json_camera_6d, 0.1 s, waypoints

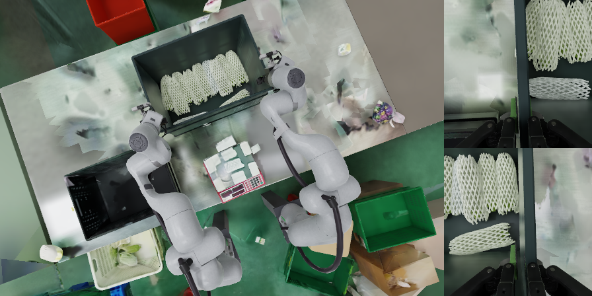R 217 -364 1057, -15 -34 93, 93 -37 2, 12. L -331 -135 1051, -10 -35 93, 93 -36 -3, 12. Camera 1355, -1 -6 -100
{"right": {"position": [0.217, -0.364, 1.057], "rotation": [-0.334, -0.867, -0.371, 0.931, -0.366, 0.017], "gripper": 0.012}, "left": {"position": [-0.331, -0.135, 1.051], "rotation": [-0.344, -0.867, -0.360, 0.933, -0.357, -0.032], "gripper": 0.012}}

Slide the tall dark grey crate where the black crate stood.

{"right": {"position": [0.221, -0.374, 1.047], "rotation": [-0.327, -0.849, -0.415, 0.931, -0.366, 0.015], "gripper": 0.000}, "left": {"position": [-0.331, -0.146, 1.038], "rotation": [-0.339, -0.854, -0.395, 0.933, -0.360, -0.022], "gripper": 0.000}}
